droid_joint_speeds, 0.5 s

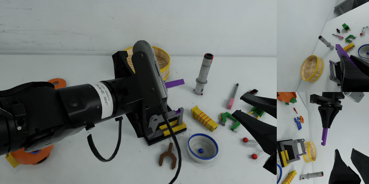R joints -10 45 -20 -76 -56 -12, 226 -153 290, 71 70 -3, 19 -15 97, 28. L joints -46 79 -54 32 -2 11, 300 -23 268, 64 -69 -35, -70 -31 -65, 12. Camera 14 19 515, 74 -1 -67, 0 -100 1

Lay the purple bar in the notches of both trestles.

[0.00, 0.00, 0.00, 0.00, 0.00, 0.00, 0.72, -0.05, 0.01, -0.01, 0.41, -0.24, 0.23, 1.00]
